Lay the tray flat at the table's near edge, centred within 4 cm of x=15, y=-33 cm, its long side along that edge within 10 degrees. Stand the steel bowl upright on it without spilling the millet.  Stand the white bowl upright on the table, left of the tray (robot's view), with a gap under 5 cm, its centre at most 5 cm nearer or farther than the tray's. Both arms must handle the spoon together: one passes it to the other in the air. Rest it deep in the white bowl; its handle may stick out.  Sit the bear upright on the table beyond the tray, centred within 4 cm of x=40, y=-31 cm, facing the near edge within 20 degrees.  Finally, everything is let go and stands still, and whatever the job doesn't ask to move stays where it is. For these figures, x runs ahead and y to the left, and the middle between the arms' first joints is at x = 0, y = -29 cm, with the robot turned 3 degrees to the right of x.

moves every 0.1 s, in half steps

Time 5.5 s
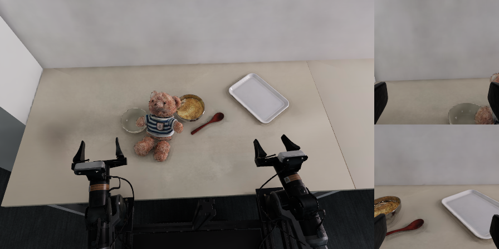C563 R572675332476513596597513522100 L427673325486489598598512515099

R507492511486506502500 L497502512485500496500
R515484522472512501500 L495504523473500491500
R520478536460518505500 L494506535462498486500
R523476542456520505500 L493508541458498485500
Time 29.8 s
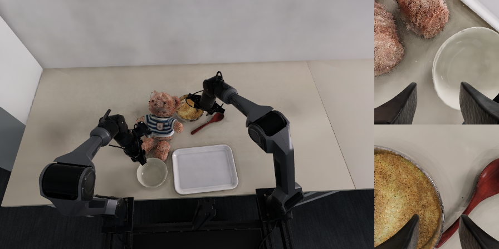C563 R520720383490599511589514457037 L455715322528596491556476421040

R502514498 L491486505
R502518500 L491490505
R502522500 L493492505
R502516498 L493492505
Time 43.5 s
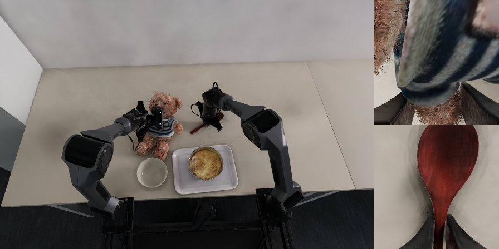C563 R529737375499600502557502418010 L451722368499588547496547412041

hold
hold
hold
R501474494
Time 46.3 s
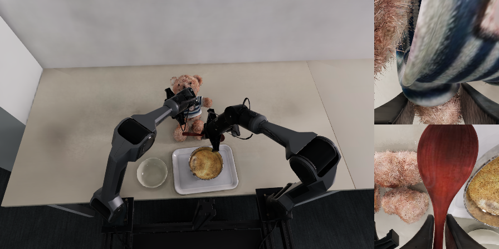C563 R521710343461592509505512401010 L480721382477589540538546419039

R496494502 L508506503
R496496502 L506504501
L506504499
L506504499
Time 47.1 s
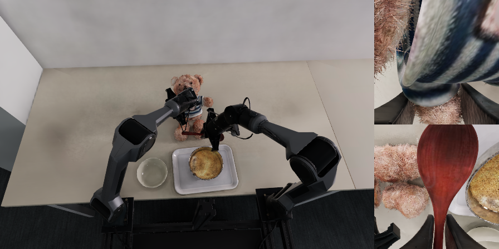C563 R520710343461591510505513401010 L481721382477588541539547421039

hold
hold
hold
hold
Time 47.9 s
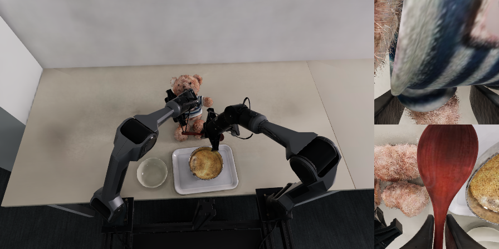C563 R520709343461591510505513401010 L481723382476588540538547420062

L500488502
L500490502
L500492500
L500494500
L500494500
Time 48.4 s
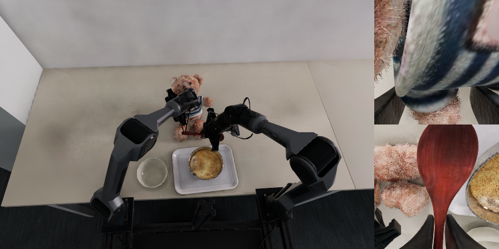C563 R520709343461591510505513401010 L482723383477588541538547420062

L507470489
L511448477500502498500
L514432464499506494500
L517426456497510492500
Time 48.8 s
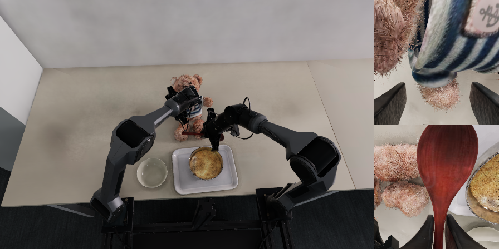C563 R520709343461591510505513401010 L484714380480589542538546420062

L510434445492518487500
L501444436488524481500
L496454430487530477500
L498456430489534473500
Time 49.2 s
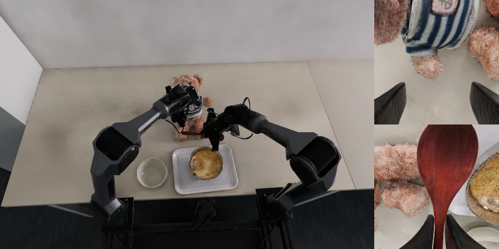C563 R520709343461591510505513401010 L484703369495592538531538413062

L500460434493536471500
L504460433494536468500
L510464428493536471500
L514466426493536473500
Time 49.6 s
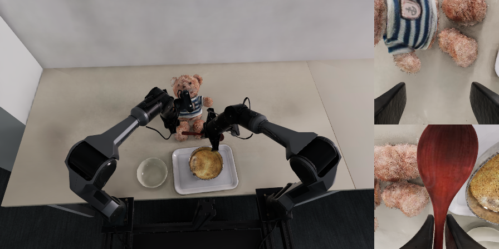C563 R520709343461591510505513401010 L485695358518593533519529406062

L526472427488530479500
L536476429482524486500
L543492435477518495500
L547504438476516501500
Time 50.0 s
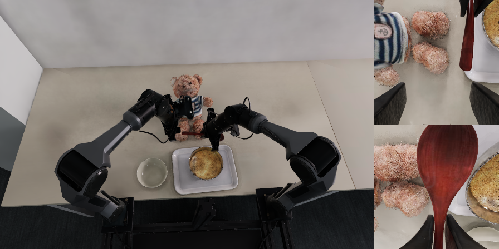C563 R520709343461591510505513401010 L490690347529593522509520402062

L535508458484510502500
L527528475488506501500
L522542485490502501500
L519542492490502503500
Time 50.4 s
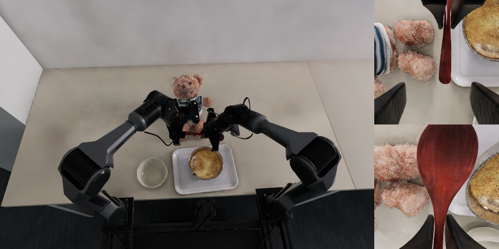C563 R520709343461591510505513401010 L495692343530594515504515401062

L518542496492500501500
L514540498
L512538499
L510534499
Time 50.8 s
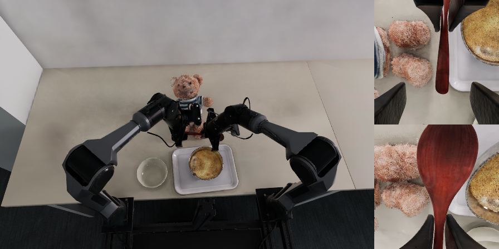C563 R520709343461591510505513401010 L496696343530594514504513401062

L510532499
L510532499
L510534499
L508532499
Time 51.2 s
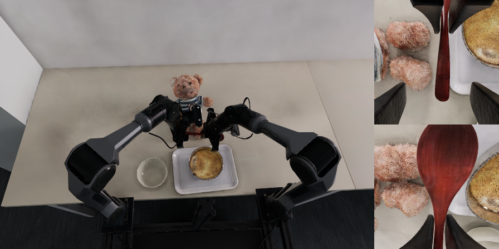C563 R520709343461591510505513401010 L497699343530594514504513401062

L506526499
L506522497
L504518498
L504518498
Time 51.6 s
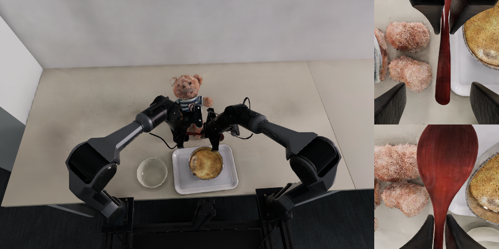C563 R520709343461591510505513401010 L497699343530594514504513401062

L504518496
L504518496
L504514498
L502508498
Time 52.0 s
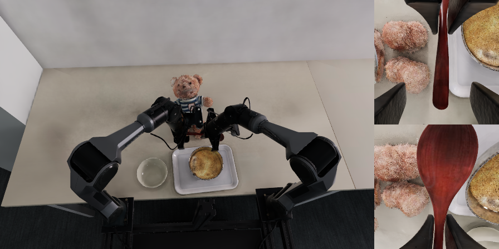C563 R520709343461591510505513401010 L498701343529595513504512401062

hold
hold
hold
hold
L504502500500500500460
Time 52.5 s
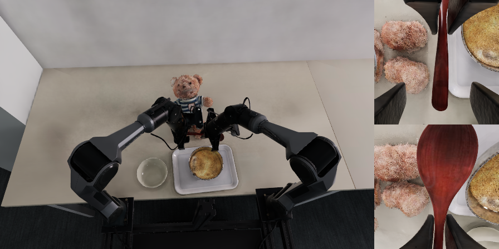C563 R520709343461591510505513401010 L498702342529595513504512401055

L508504497500500500460
L508502497500500500460
L504502500500500502471
L500500500500500502485
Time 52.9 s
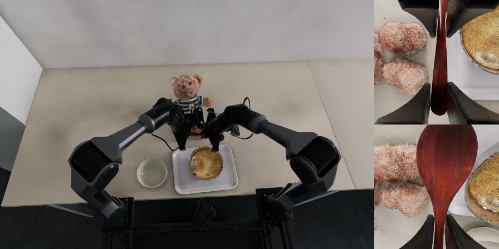C563 R520710343461591509505512401010 L499702342530595513504512401014

L500500500500500502486
L500500500500500502486
L500500502500500502486
hold
hold
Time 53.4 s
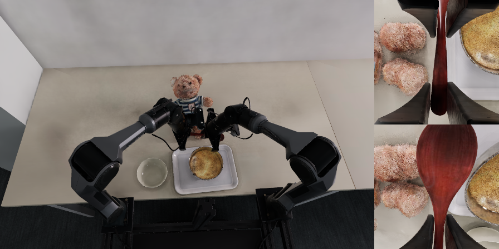C563 R520710343461592509505512401010 L499702342529595513505512401014

hold
hold
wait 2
R500498500500500500529
R500500500500500500529
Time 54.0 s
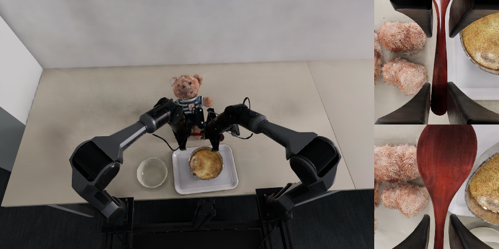C563 R520710343461592509505512401026 L499702342528595512505511401014

R500500500500500500520
L498496500
L498496500
L500496500
hold
R516478498
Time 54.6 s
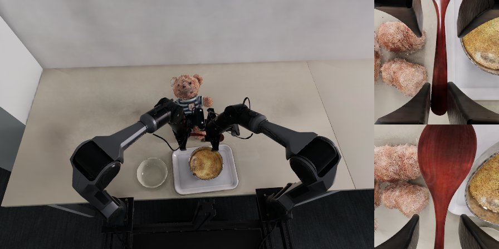C563 R520709343461591510505512401037 L499703342528595512505511401014

R532456496
R552442496
R568440498
R562456499
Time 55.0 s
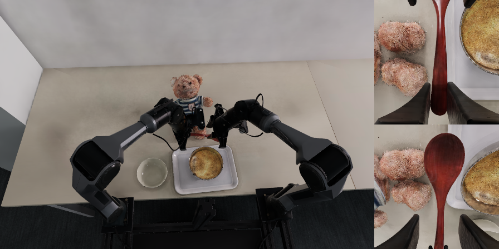C563 R527701343459591510503512401037 L499703342528595512505511401014

R566464498 L479490496504502498490
R574466499 L459484491508504499490
R566472500 L456486489508504499490
R566476496 L446484488508504499490
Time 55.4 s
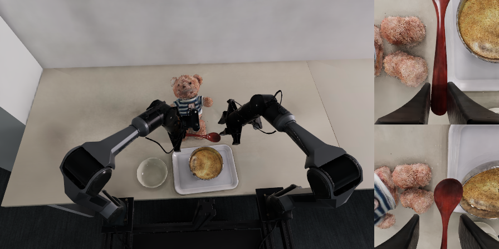C563 R538696344460591511503513401037 L494700340530594515503515401014

R566478496 L436482487510504501490
R546484497 L425482482512506503490
R524492495 L421484481512508503490
R507496493 L421490479513508505490
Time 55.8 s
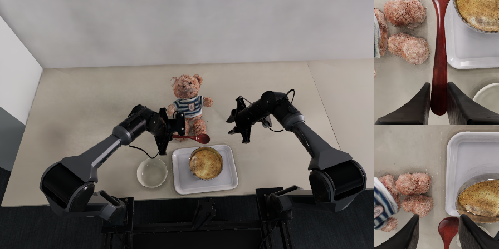C563 R544694344461591510504513401037 L482696337530593521499522402014

R504496496 L421492479513508507490
R504496496 L423498475511508511490
R504496496 L420504473512510513490
R504498496 L420510471510510515490
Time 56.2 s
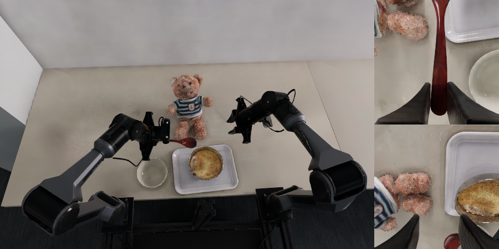C563 R545693344460591510504513401037 L469695333527593527493529405014

L422512467508510515490
L421512465508510515490
L421510463506510515490
L423508459502510516490
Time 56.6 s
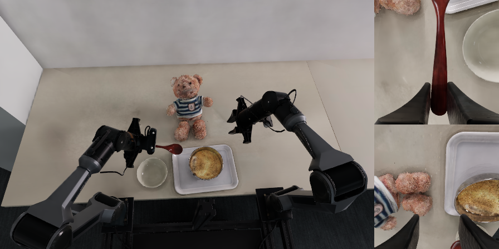C563 R545693344460591510505513401037 L456695329522592532486535407014

L422508457500510516490
L424506452498510516490
L426504450496510517490
L428506448496512515490
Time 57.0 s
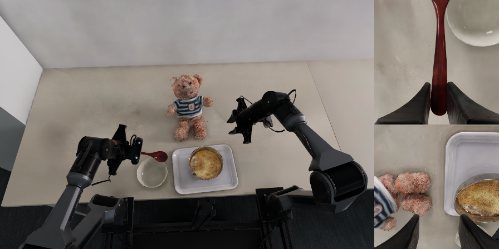C563 R545693344460591510505513401037 L443694323515593534478536409014

L429510448495512513490
L457540459485506506490
L487566471473500497490
L504578479467492492490
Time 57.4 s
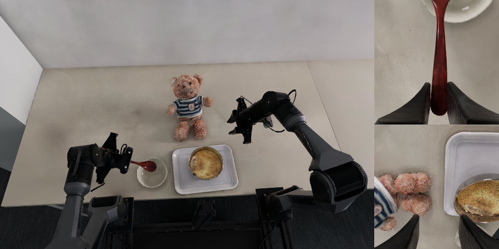C563 R545693344460591510505512401037 L435700317511595528474530408014

L507576487467488490490
L505552493475488491490
L505546493479488490490
L505544493479488490490
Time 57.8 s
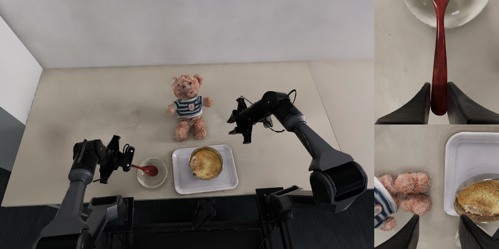C563 R545693344460591510505512401037 L436708316513598516479519404014

L507540493481488492490
L507536493483490492490
L507532491483490492490
L507530491485492492490
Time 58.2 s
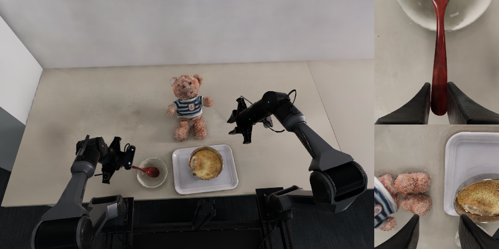C563 R545693344460591510505512401037 L436713315515598510483513402014

L505526491485492494490
L505524491487492493490
L505524491487492493490
L505526491487492493490
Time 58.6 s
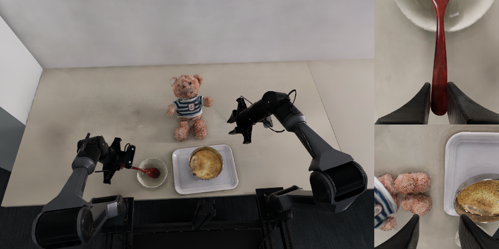C563 R545693344460591510505512401037 L436716315517598506485509401014

L505520491487494493490
L505514491491496495490
L507510491491496495490
L507508491494496497490
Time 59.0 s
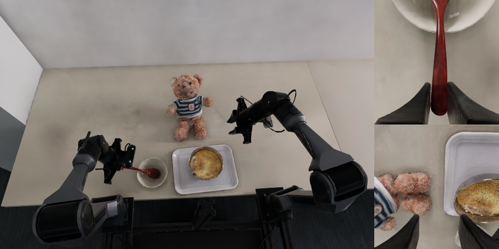C563 R545693344460591510505512401037 L436717315517598503487506401014

L507508491494496497490
L505508491494496497490
L503506494494498497490
L504504496
L502502498
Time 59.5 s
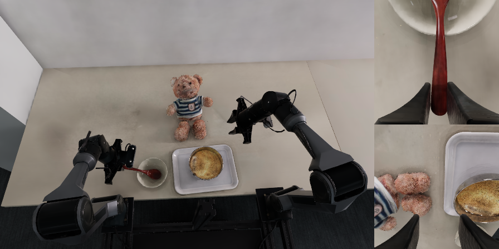C563 R545693344460591510505512401037 L436718314519598502488504401014

hold
hold
hold
L500500500500500500526
L500500500500500500526
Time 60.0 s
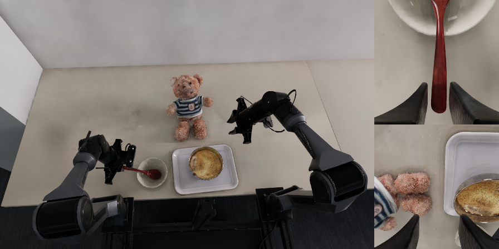C563 R545693344460591510505512401037 L437718314519598501488504401028

L500500500500500500519
hold
hold
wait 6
L496466502506500501500
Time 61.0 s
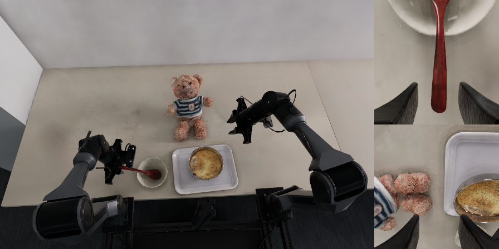C563 R545693344460591510505512401037 L437718314519598502488504401038

L495432507510500503500
L494404517523498505500
L495394527533496510500
L495410527538496512500
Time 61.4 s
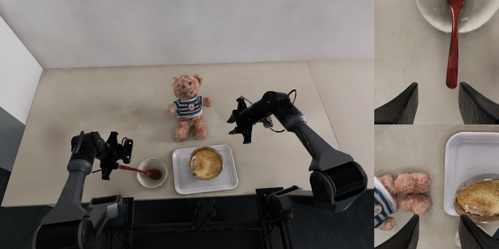C563 R545693344460591510505512401037 L436704318516597515490517402038

L497426527536496512500
L498456516523498507500
L497474508513498505500
L496486502506500503500
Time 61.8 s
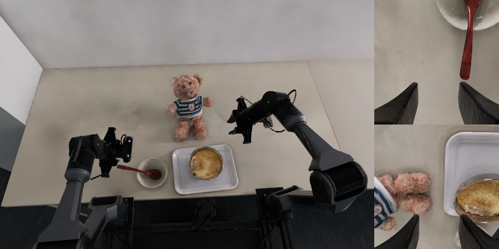C563 R545693344460591510505512401037 L436699321514596526491527404038

L496488500504500504500
L496488500504500504500
L496490500
L498492500
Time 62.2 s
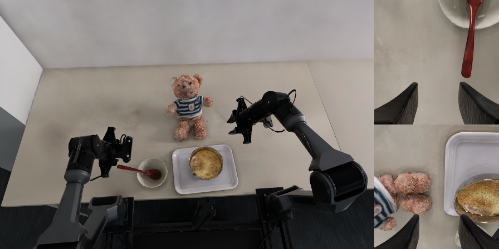C563 R545693344460591510505512401037 L436698321512595527490529405038

L498496500
hold
hold
hold
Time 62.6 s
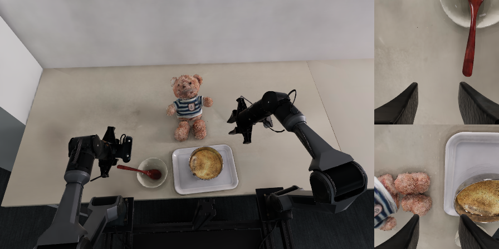C563 R545693344460591510505512401037 L436697321512595528490529405038

hold
hold
hold
hold
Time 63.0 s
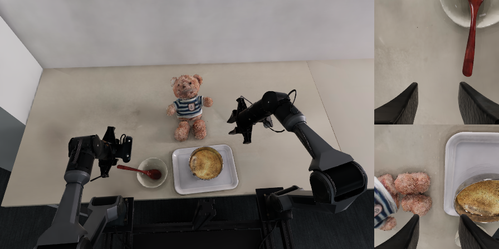C563 R545693344460591510505512401037 L436697321512595528490529405038

hold
hold
hold
hold
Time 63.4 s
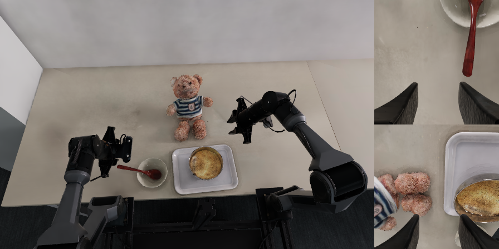C563 R545693344460591510505512401037 L436697321512595528490529405038

hold
hold
hold
hold
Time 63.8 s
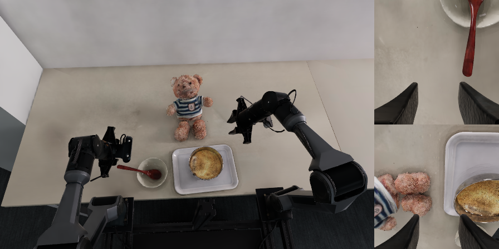C563 R545693344460591510505512401037 L436697321512595528490529405038

done
